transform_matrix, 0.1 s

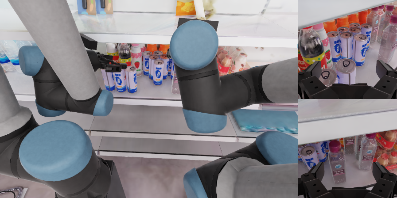R 326 -81 248, 83 -21 -52, -25 -97 0, 75. L 386 185 193, 70 -60 -39, -66 -75 0, 84. Camera -151 39 501, 73 3 -69, 5 -100 1
right matrix: 0.506 -0.246 0.827 0.326 -0.126 -0.969 -0.211 -0.081 0.853 0.002 -0.521 0.248; gripper: 0.075
left matrix: 0.290 -0.656 0.697 0.386 -0.257 -0.755 -0.603 0.185 0.922 -0.005 -0.388 0.193; gripper: 0.084

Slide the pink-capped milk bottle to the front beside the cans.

right matrix: 0.654 -0.297 0.696 0.303 -0.205 -0.955 -0.215 -0.085 0.728 -0.001 -0.685 0.290
left matrix: 0.256 -0.639 0.725 0.396 -0.209 -0.769 -0.604 0.082 0.944 0.003 -0.330 0.209; gripper: 0.051
